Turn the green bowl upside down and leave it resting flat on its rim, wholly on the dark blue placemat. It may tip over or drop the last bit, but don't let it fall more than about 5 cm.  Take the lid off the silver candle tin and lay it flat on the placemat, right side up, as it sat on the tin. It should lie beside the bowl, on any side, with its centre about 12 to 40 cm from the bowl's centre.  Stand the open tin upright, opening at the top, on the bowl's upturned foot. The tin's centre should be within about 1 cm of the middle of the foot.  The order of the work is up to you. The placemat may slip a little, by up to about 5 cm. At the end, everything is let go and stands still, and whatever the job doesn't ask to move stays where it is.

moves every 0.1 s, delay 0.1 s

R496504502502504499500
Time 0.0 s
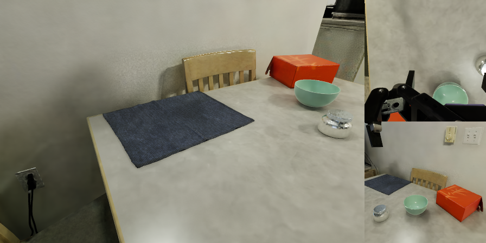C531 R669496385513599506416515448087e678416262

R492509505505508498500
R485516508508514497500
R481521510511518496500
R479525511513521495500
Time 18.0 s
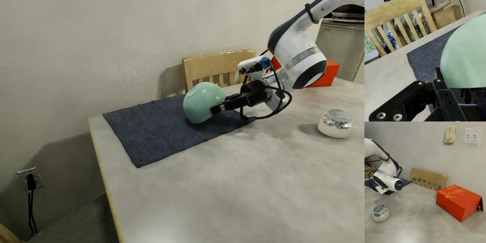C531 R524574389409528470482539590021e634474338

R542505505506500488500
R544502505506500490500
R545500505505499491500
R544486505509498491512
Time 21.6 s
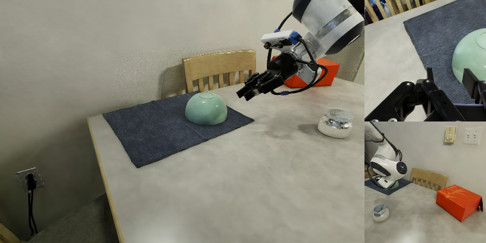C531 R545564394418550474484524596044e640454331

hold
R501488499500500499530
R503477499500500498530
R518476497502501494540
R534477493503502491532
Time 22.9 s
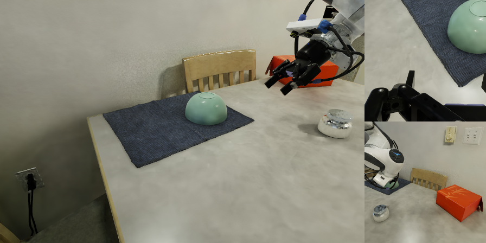C531 R570561393429568484493515599087e647438320

R561500479505502486500
R560499480505502486500
R560499480505502486500
R560499480506502486500
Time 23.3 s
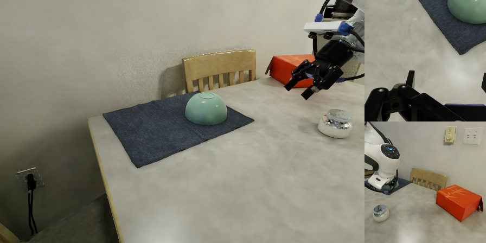C531 R587564391438578490497510599087e650433314

R559498480506502486500
R556498480505502487500
R551497481505502488500
R545496482504502490500
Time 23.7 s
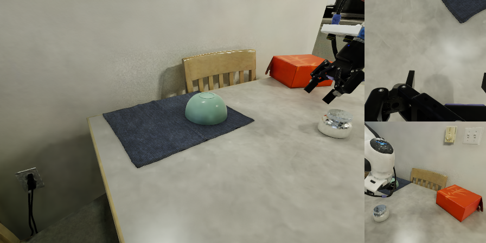C531 R601565389447585496500505600087e653429310

R539496483503502491500
R530495485502501493500
R526495486502501494500
R522494487502501494500
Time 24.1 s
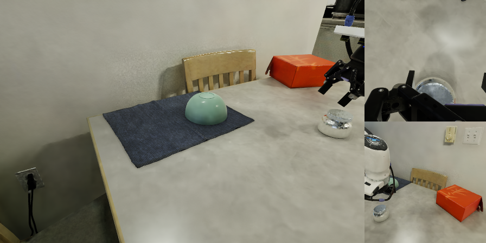C531 R608566387452587498501503600087e654427307

R521494488502501495500
R519494488501501495500
R519494489501501495500
R518494489501501496500
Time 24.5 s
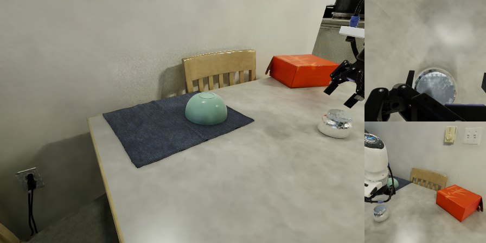C531 R612566387455589500502501600087e655426306

R518494489501501496500
R515494489501501496500
R512493490501501497500
R509493490
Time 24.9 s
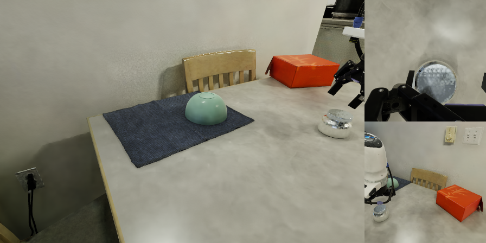C531 R614567386456590501502500600087e655426305

R508493491
R508493491
R508493491
R507493492
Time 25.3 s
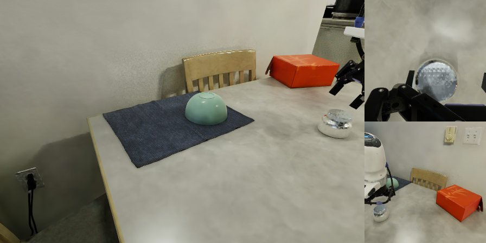C531 R615566386457590501503500600087e656425304

R504494494
R502497496
hold
hold
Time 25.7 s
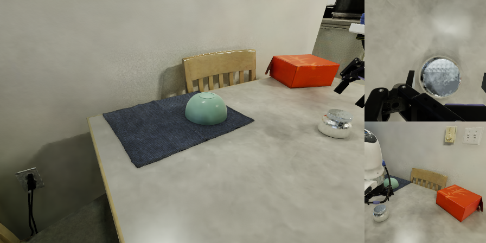C531 R616564384458591502503500600087e657424302

R500502502
R500502502
R500502502
R499502502
R499502502
R499502502
R499502502
R499502502
R499502502
R499502502
R499502503
R499501503
R499501502
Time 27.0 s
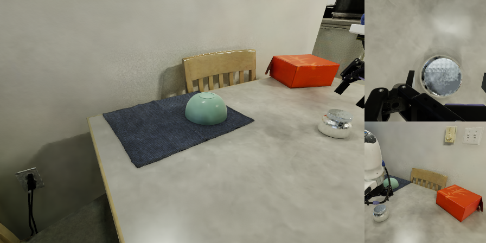C531 R616565384458591502503500600087e657424302

hold
hold
hold
hold
